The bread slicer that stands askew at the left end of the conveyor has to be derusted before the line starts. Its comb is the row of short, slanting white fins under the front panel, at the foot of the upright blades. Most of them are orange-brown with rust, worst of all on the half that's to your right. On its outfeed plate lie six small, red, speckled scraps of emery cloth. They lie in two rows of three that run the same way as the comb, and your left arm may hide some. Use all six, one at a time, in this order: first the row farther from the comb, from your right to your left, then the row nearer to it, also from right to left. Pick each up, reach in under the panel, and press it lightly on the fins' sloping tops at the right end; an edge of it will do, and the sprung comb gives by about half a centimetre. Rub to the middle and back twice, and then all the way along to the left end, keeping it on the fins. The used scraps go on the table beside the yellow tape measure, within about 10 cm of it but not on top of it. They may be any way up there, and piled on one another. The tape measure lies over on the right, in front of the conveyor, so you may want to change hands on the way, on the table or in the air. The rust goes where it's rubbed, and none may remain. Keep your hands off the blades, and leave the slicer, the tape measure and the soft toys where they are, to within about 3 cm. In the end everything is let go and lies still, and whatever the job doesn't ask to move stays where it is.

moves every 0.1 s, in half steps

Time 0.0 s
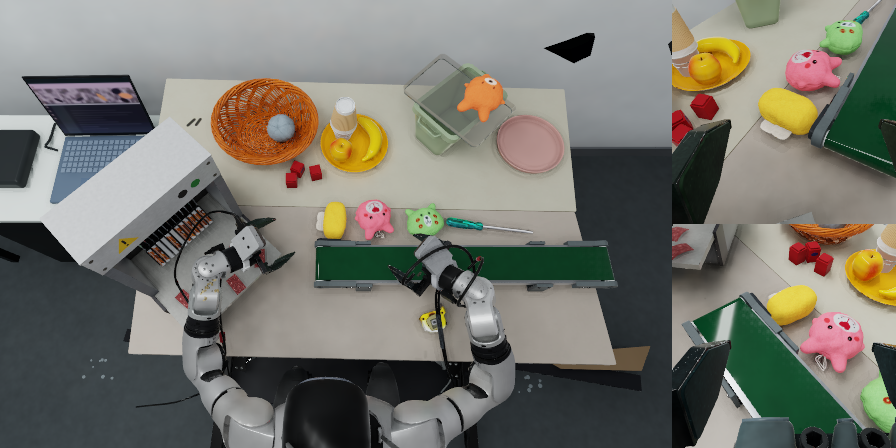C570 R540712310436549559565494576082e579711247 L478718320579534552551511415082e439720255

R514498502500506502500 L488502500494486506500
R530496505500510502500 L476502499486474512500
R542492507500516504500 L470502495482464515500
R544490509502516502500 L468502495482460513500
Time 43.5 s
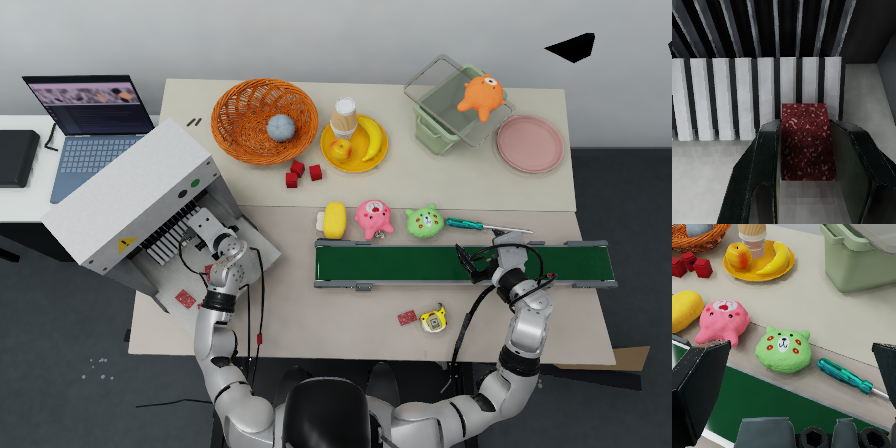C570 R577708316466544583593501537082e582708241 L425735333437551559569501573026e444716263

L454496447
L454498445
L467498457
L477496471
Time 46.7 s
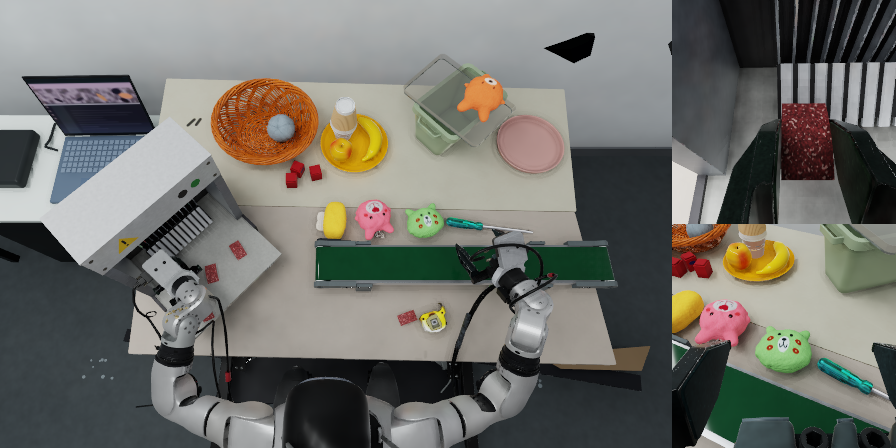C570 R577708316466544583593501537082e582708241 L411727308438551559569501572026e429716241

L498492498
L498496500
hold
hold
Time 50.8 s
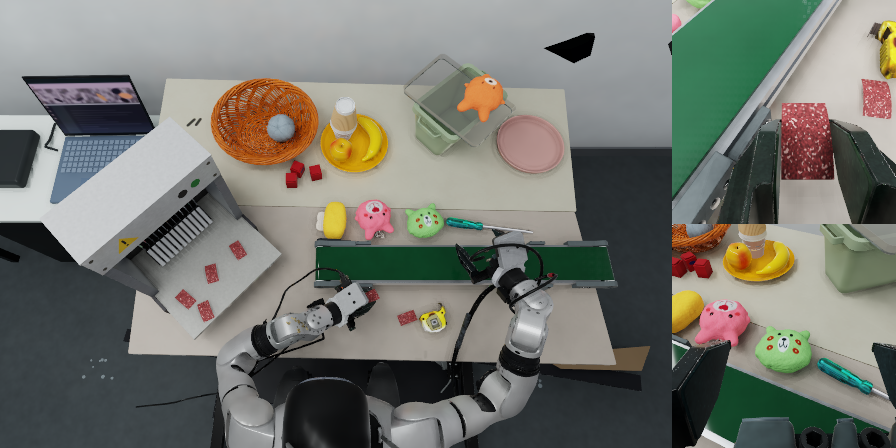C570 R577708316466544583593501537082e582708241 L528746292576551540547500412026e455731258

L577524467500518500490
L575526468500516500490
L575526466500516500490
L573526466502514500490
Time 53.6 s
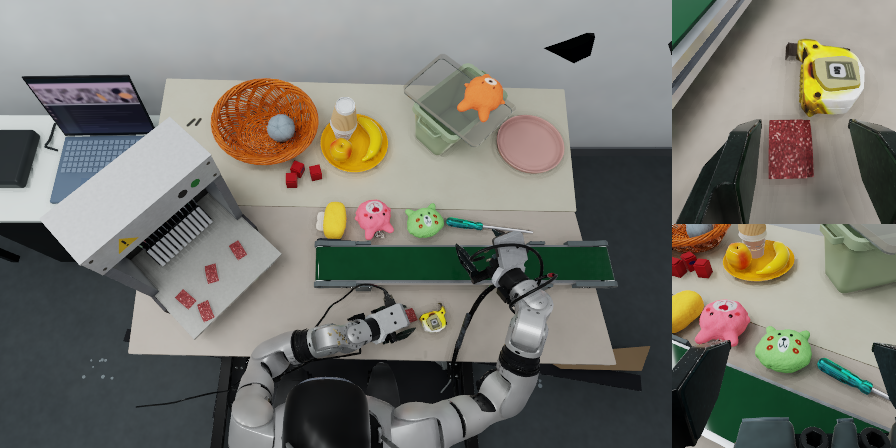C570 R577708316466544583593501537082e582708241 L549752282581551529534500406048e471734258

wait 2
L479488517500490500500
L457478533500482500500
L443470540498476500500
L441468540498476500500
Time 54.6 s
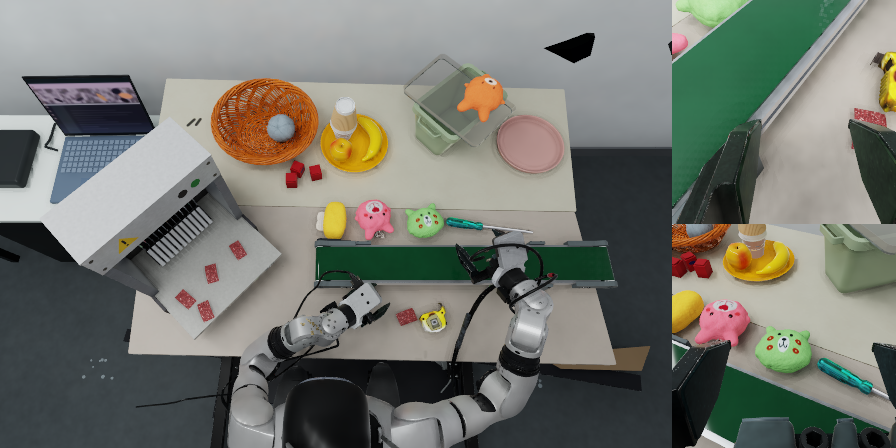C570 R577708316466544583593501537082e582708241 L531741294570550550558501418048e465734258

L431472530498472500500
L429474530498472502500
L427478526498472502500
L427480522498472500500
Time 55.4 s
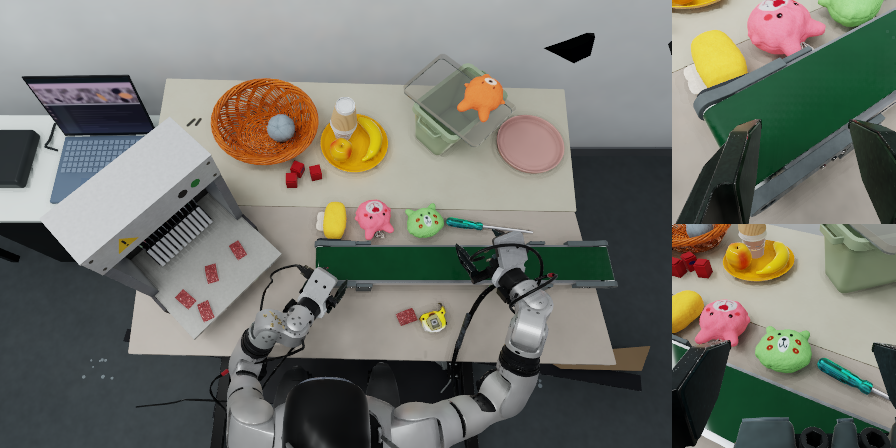C570 R577708316466544583593501537082e582708241 L504733303546550573584501446048e457734255

L424496500498468498500
L422498499498468498500e443490476
L422498497498468500500e437486472
L424500492498468498500
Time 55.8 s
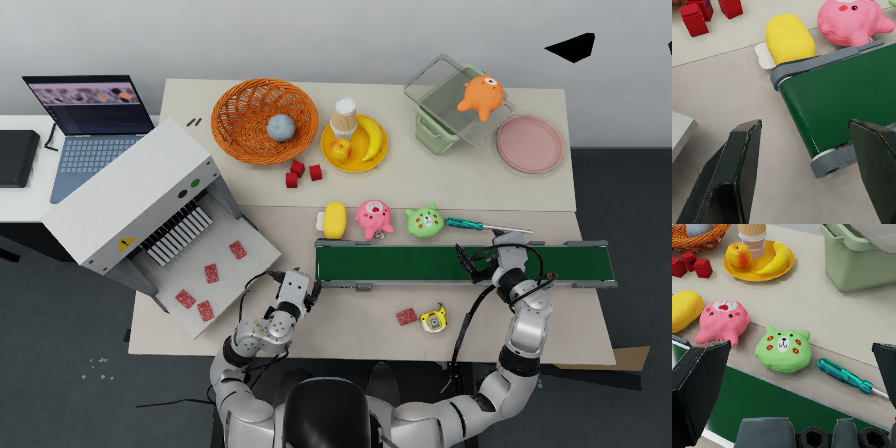C570 R577708316466544583593501537082e582708241 L489732303530550581594502465048e448733251

L430502488498470496500
L422500489498468498500
L422498487498468500500e451482460
L421500485498468500500e449476456
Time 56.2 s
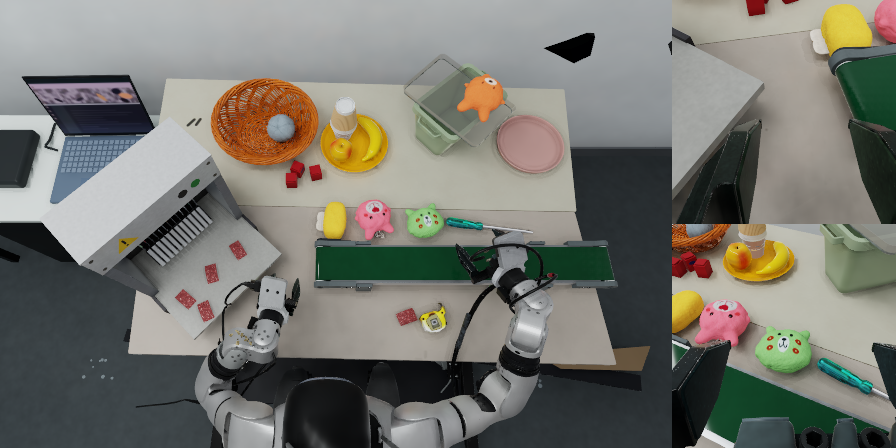C570 R577708316466544583593501537082e582708241 L476733301513550585599501484048e442732244

L421500483500466498500
L425498480500468496500
L421496479500466498500
L419496477500468500500e462470445
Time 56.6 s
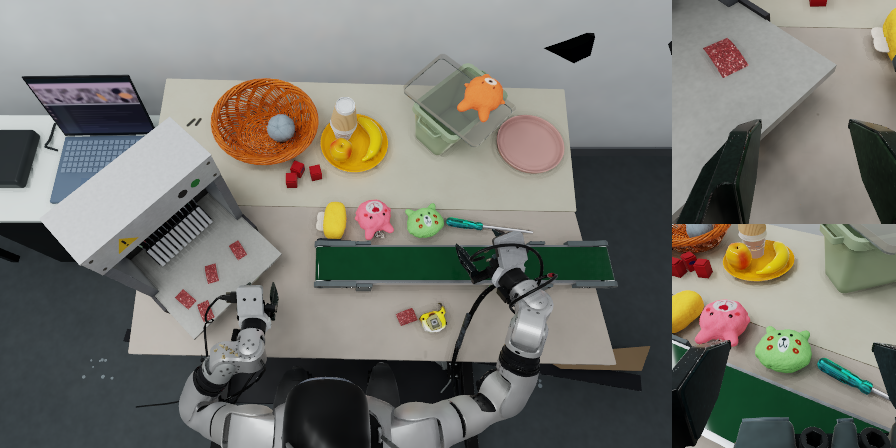C570 R577708316466544583593501537082e582708241 L462733297497551586600500504048e436730235

L421498473500468500500e462466439
L423496471502468500500
L425492470504468500500
L421492471502468502500
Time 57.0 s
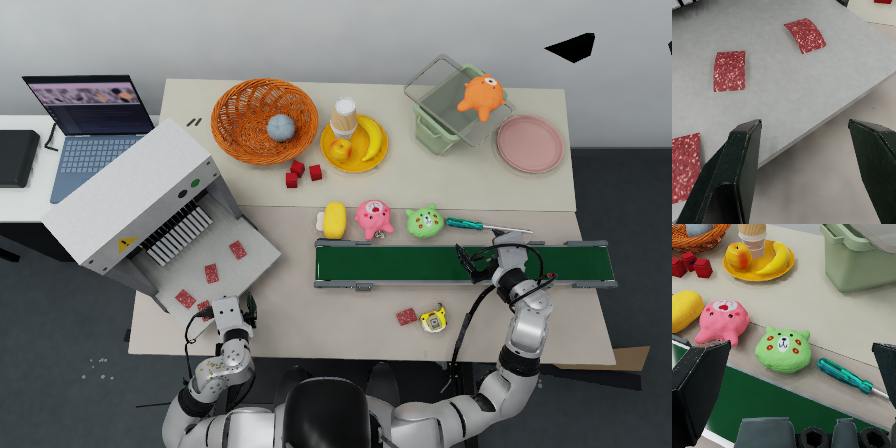C570 R577708316466544583593501537082e582708241 L449733291481551584597500523048e432726224

L427494470502470502500e488474446
L437496472500474500500e490472450
L449494478502480502500
L468494489502488502500
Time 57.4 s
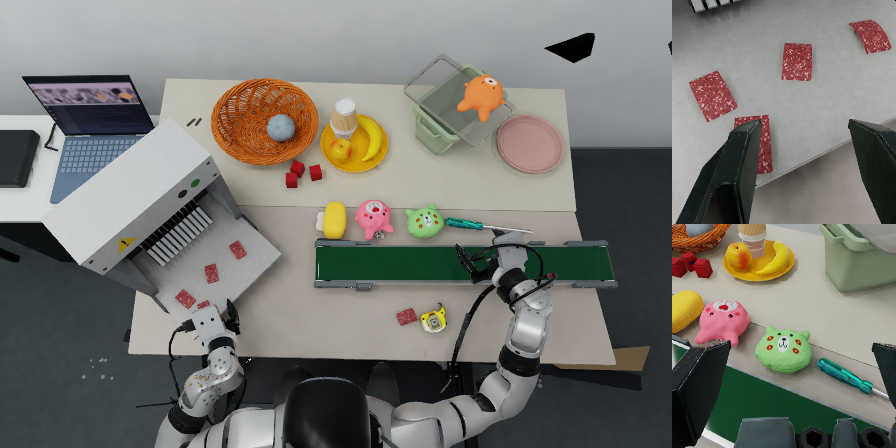C570 R577708316466544583593501537082e582708241 L440733286469551580593500536048e431723216

L472498489500490502500
L472500487498490502500
L471504483498488502500e495480476
L476504487498490502500e495478478
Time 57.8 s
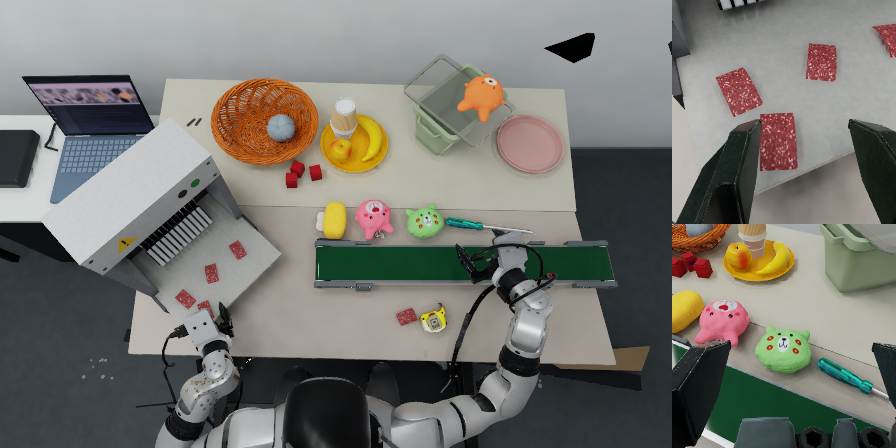C570 R577708316466544583593501537082e582708241 L436732284465551579591500541048e431722212

L480500489498492502500
L480498491500492502500
L480502489498494502500
L482504491498494500500
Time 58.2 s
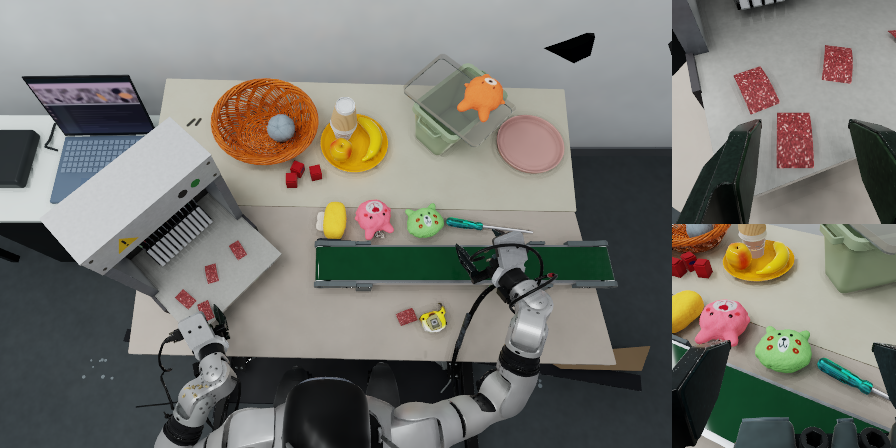C570 R577708316466544583593501537082e582708241 L433732282462550578590499545048e431721210

L486504492496496502500
L490504496
L492506496
L492508496
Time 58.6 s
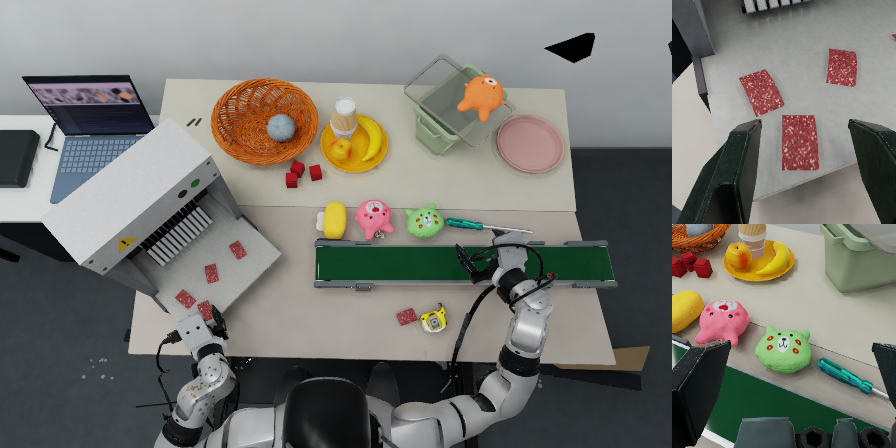C570 R577708316466544583593501537082e582708241 L433731282461549578589499545048e431720209

L492508496
L494506496
hold
hold
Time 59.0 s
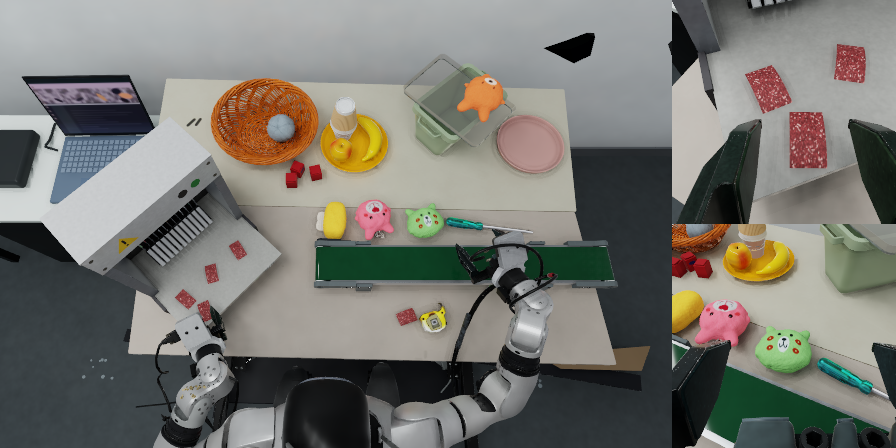C570 R577708316466544583593501537082e582708241 L432732282460551576589500546048e431720209

hold
hold
L500512506
L500524512
L501534516
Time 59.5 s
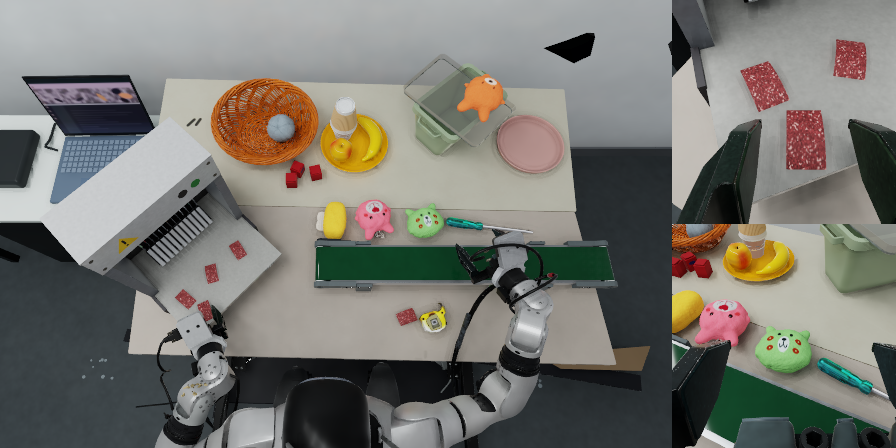C570 R577708316466544583593501537082e582708241 L432735283461551576589500546048e432722210

L501536516
L500534512
L500530508
L500526504
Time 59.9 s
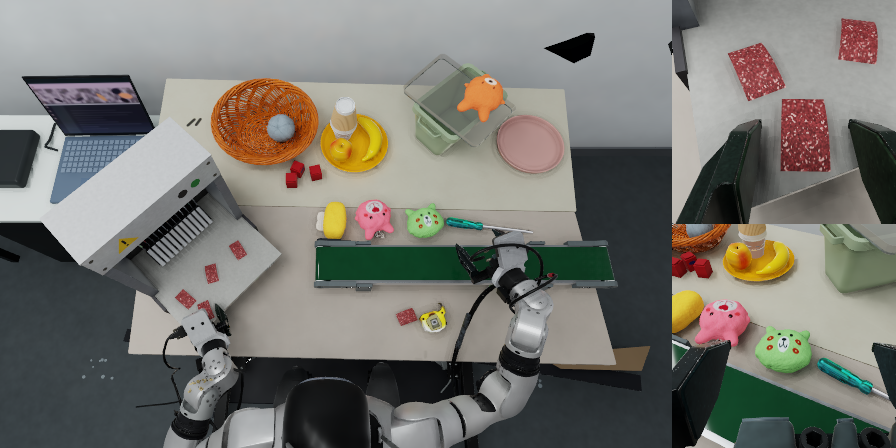C570 R577708316466544583593501537082e582708241 L432741284460552576589500546048e434725210

L500520504
L500510504502502500460
L502510500498502500460
L506510498498504498467
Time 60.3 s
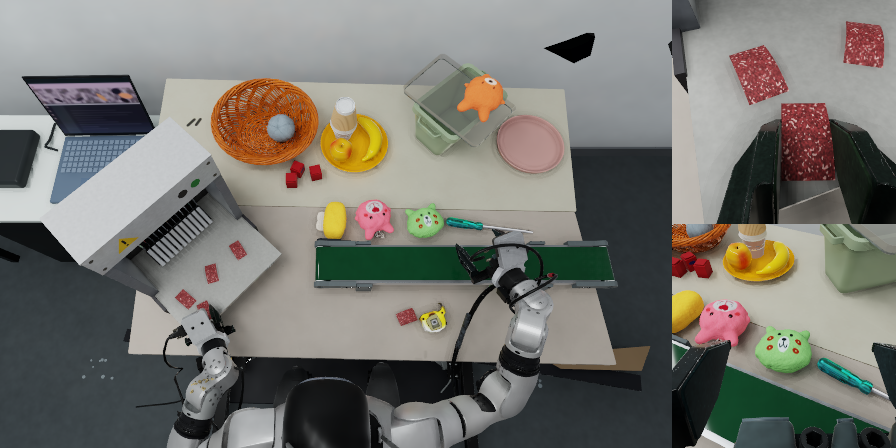C570 R577708316466544583593501537082e582708241 L431742285459549577588500547026e435726210

L508510498498504498475
L508508498498502498475
L508508498496502498475
L506498498
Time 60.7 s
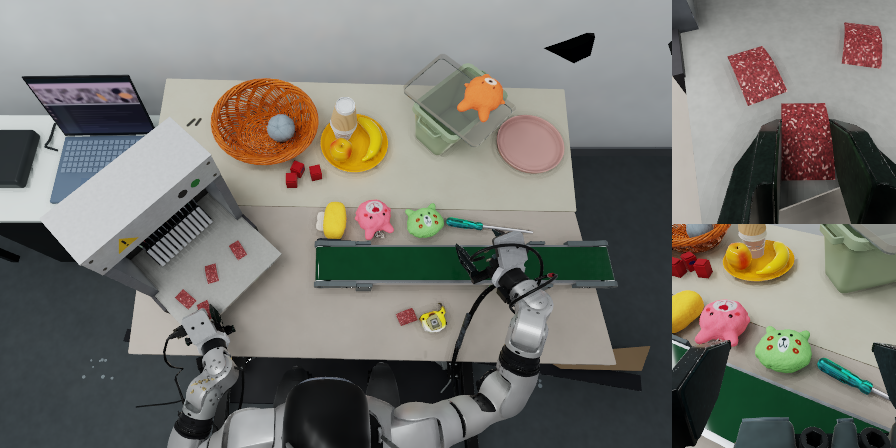C570 R577708316466544583593501537082e582708241 L431742285460549577589500546026e435726210

L506486498
L500464506
L496448514
L492454514506498500490
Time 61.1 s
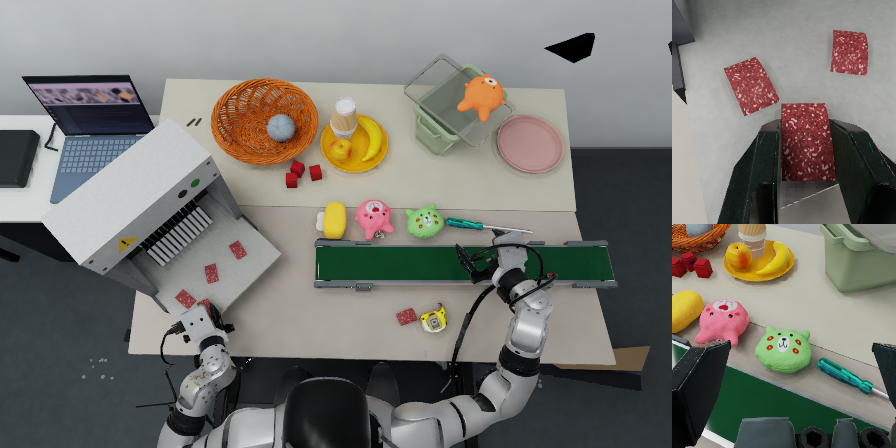C570 R577708316466544583593501537082e582708241 L432738286462553576590501544026e432723212

L492474506506496500490
L492486502506496500490
L494488504
L494488504
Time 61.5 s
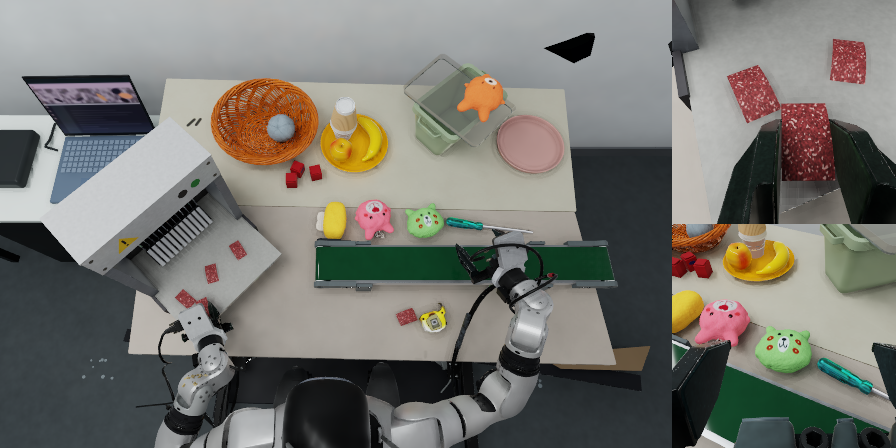C570 R577708316466544583593501537082e582708241 L432737286462552576590501544026e431722213

L494488504
L496490504
L498494504
L498496502
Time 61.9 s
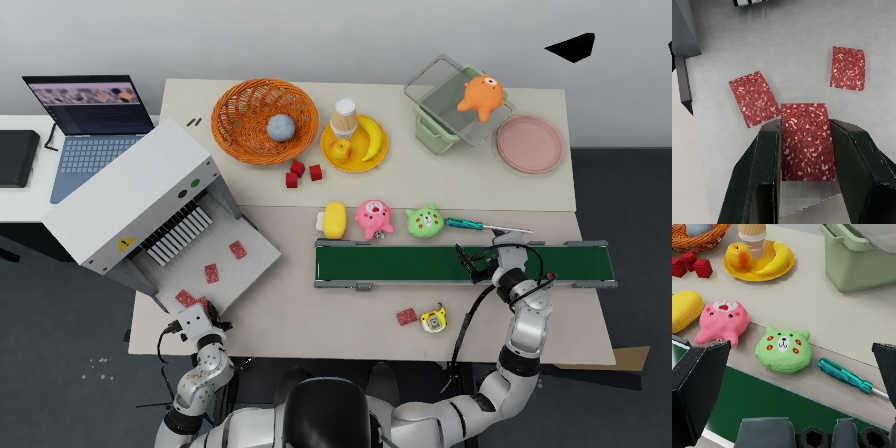C570 R577708316466544583593501537082e582708241 L431736287462551577589500545026e431722214

hold
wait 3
L499494526498492502490
L498490552498484500490
L502494568496480498490
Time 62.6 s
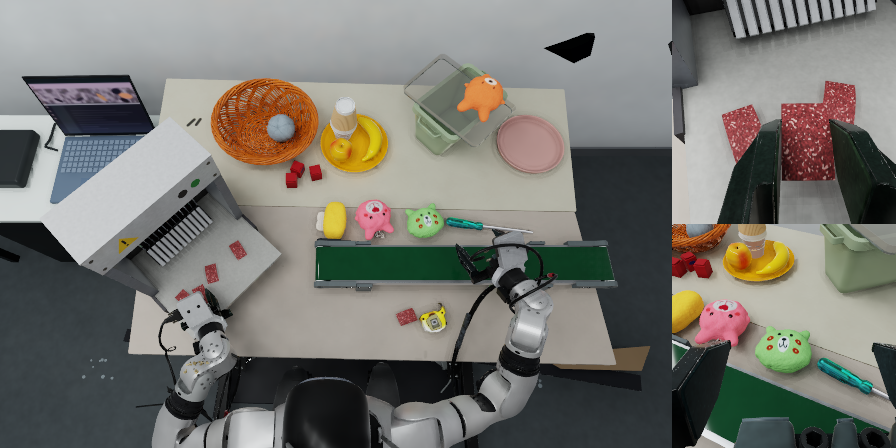C570 R577708316466544583593501537082e582708241 L431731294456548576587500550026e430723223

L500508562492478496490
L500510564492478498490
L498510564492480498490
L496510566492482500490
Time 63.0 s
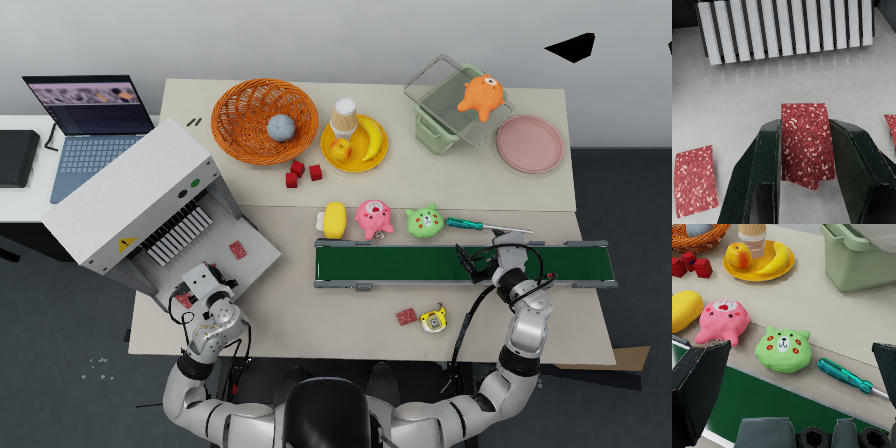C570 R577708316466544583593501537082e582708241 L431731307449550570580498560026e432723240

L494508568494482502490
L496506570494484502490
L496504570496486504490
L496504572496488504490
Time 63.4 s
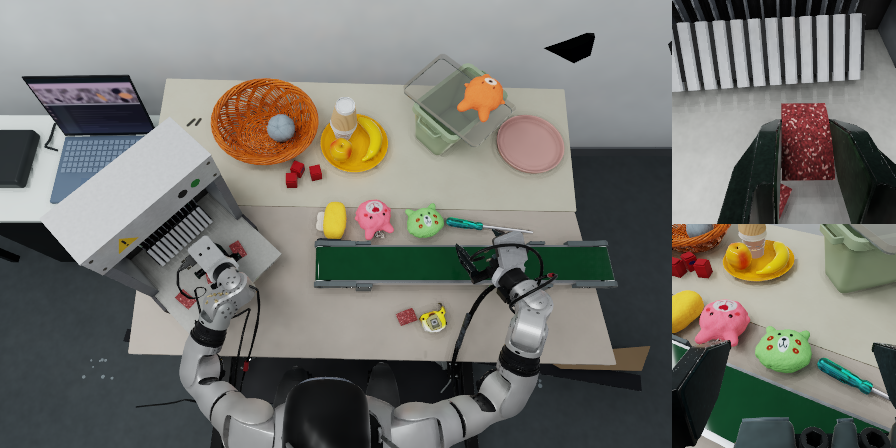C570 R577708316466544583593501537082e582708241 L431731319442551564574500567026e439722253

L496502574498488504490
L494500574498490502490
L494498574500490504490
L492504552500494504490
